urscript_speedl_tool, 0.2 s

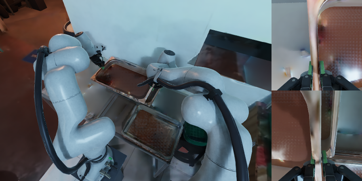R 124 864 674, -21 98 0, 86 18 -47, 17. L -288 867 904, 26 96 9, 84 -18 -50, 17. Camera 1066, 0 80 60, 100 0 0

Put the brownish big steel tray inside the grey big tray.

speedl(in_tool([0.082, 0.045, -0.001, 0.02, -0.01, 0.04]), a=5) # right
rq_move(255) # right
speedl(in_tool([0.084, 0.037, 0.035, -0.02, -0.01, 0.01]), a=5) # left
rq_move(255) # left
